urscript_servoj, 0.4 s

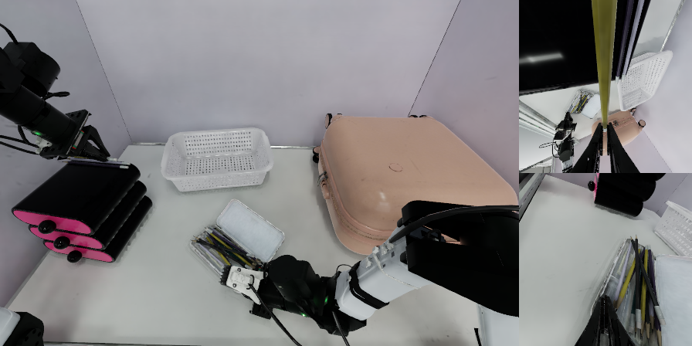R joints 71 121 45 47 5 -18, 171 52 26, 37 80 -48, 92 -24 31, 0. L joints 1 90 96 -77 19 -86, 332 353 272, 32 -33 -89, 93 -6 36, 5. Camera -88 6 601, 75 0 -66, 2 -100 2
servoj([1.2429, 2.1045, 0.7835, 0.8254, 0.0939, -0.3178]) # right
rq_move(255) # right
servoj([0.0127, 1.5693, 1.6736, -1.3407, 0.3327, -1.4929]) # left
rq_move(242) # left

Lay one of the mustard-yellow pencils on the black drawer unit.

servoj([1.2392, 2.0954, 0.7896, 0.7877, 0.0849, -0.3219]) # right
servoj([0.1423, 1.6622, 1.5723, -1.1669, 0.4993, -1.3143]) # left
rq_move(255) # left
